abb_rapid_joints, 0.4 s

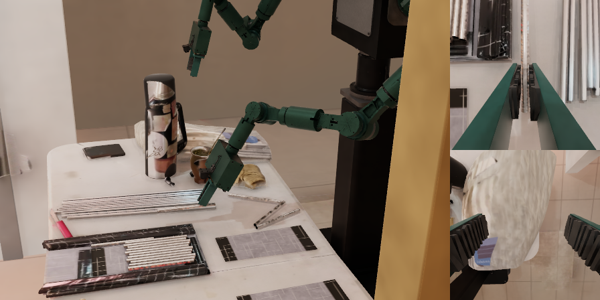R joints -77 62 116 -120 30 127 10, 441 -452 272, 24 2 -97, -5 -100 -3, 80. L joints 51 97 -46 -49 3 66 -58, 536 169 71, 49 -1 -87, -2 -100 0, 9. Camera 853 1692 915, -22 -89 -41, -97 24 0
T_ROB_R: MoveAbsJ [-76.8,61.9,116.0,-119.7,30.5,126.8,9.5], vmax, fine, tool0;
T_ROB_R: g_MoveTo 80.0;
T_ROB_L: MoveAbsJ [50.7,97.2,-45.8,-49.4,2.6,66.0,-58.2], vmax, fine, tool0;
T_ROB_L: g_MoveTo 8.8;

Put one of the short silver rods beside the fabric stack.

T_ROB_R: MoveAbsJ [-77.3,61.8,116.4,-119.9,30.6,126.7,9.4], vmax, fine, tool0;
T_ROB_L: MoveAbsJ [48.8,97.3,-45.9,-42.4,1.4,60.4,-58.1], vmax, fine, tool0;
T_ROB_L: g_MoveTo 0.0;
